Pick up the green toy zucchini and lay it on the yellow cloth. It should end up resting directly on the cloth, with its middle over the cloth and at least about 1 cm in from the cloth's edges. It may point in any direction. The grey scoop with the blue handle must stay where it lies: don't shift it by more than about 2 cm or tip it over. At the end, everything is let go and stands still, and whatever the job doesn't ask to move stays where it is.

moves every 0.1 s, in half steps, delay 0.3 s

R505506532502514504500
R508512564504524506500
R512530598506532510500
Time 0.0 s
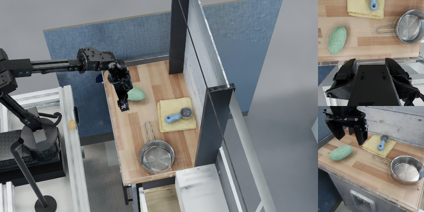C559 R477770418513599494482508598052

R516542613509542514500
R511560592507534514500
R506570562506530512500
R499562528504518506500
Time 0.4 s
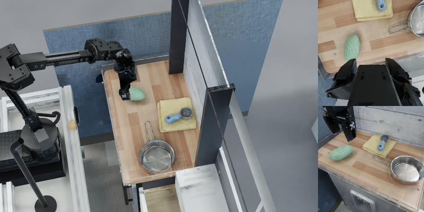C559 R479774432507600496507504600052

R496548508502506502500
R496526500
R494510500
R496504502
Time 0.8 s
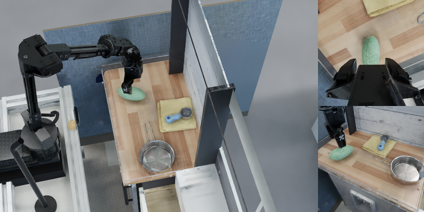C559 R481785442500600498525502597052

R498502502
R498502502
R498502502
R496502502
R498502500
hold
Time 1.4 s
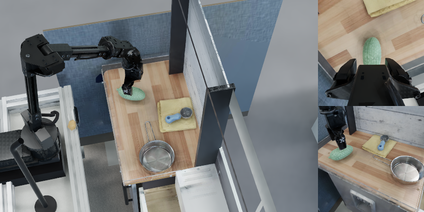C559 R481787442500600499526501596052

hold
hold
R502518496
R504534494
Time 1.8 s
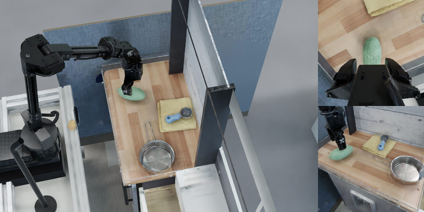C559 R481787443500600499526501596052

R502528492
R502522494
R502522496
R500522494
R502518496
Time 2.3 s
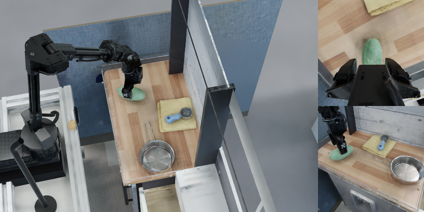C559 R481792443500600499526501596052

R502518496
R502510496
R502510496
R502514496
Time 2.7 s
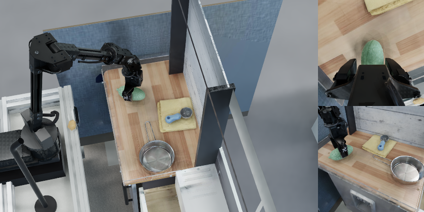C559 R481796443501600499526500596052

R502516496
R502508494500502500473
R502502496500500500473
R502502496500500500484
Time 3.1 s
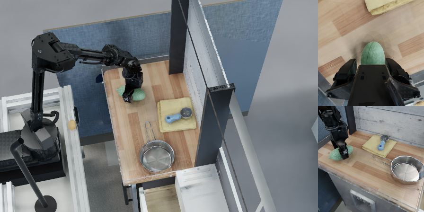C559 R481798443501600499526500596052

R504500496500502500484
R504500496500502500484
R502500496
hold
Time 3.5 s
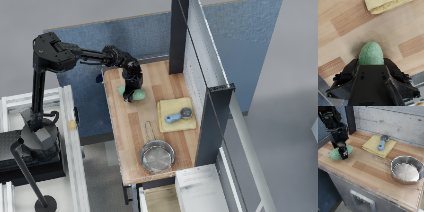C559 R481799443500600499526500597042

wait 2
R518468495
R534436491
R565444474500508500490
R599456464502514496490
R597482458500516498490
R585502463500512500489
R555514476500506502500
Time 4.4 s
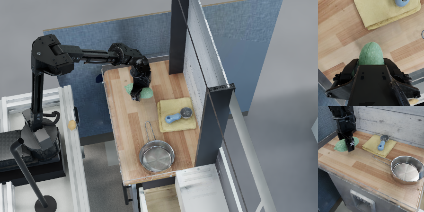C559 R489791438500600499529501596039

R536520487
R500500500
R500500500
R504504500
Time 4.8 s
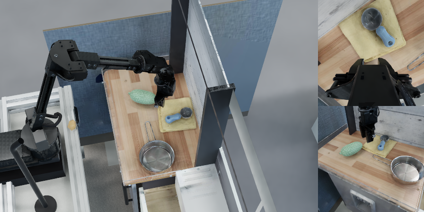C559 R504791431501600499536501593025

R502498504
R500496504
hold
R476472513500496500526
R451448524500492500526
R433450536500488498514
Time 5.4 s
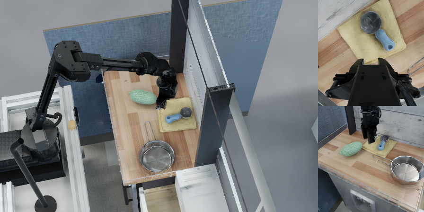C559 R505792431500600499536501593025

R422466549500484498500
R439496536500488500500
R467516521500492500500
R486514509
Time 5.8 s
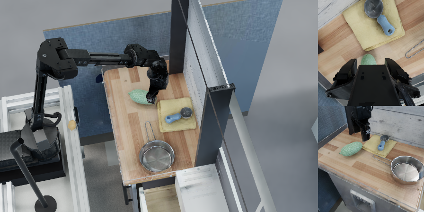C559 R496785435501600500532500595050

R494504506
R496500506
R496500508
R496500506
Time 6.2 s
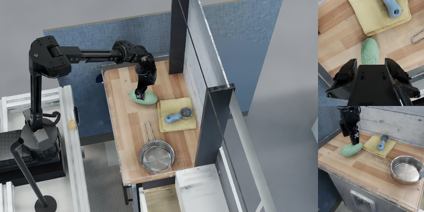C559 R490786438499600499528501596050

R496500506
R498500504
hold
hold
hold
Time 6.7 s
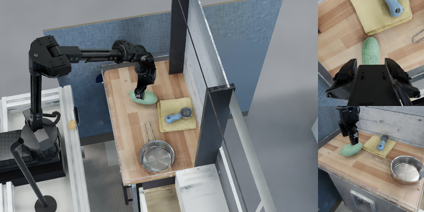C559 R490786438499600499527501596050

hold
R498522502
R496540502
R494534500
R496530498
R498526500
R498526498
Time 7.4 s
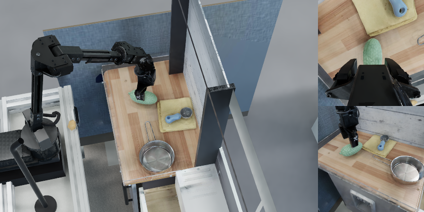C559 R490790439501600500527500596050

R498522498
R498518500
R498514498
R498514498
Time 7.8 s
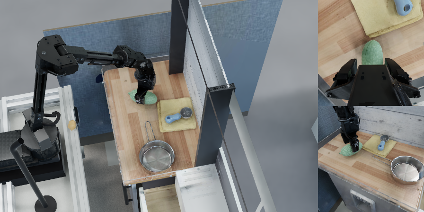C559 R490794439501600500527500596050

R498516500
R496518498
R498512498500500502474
R498506500500500502474
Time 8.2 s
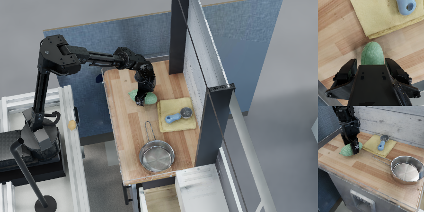C559 R490797439501600500527500596050

R498504498498500502484
R500502500500500500484
R498502500500500500484
hold
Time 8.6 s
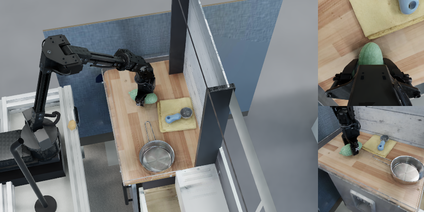C559 R490799439501600500527500596041

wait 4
R510478496
R520454491
R543454480500506500490
R569458471502514496490
R571474463502516498490
R563488466502514498490
R543504474500510500490
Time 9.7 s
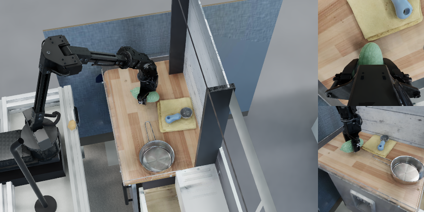C559 R493794438499600499529501596041

R529508483
R516502489
R510496494
R506494494
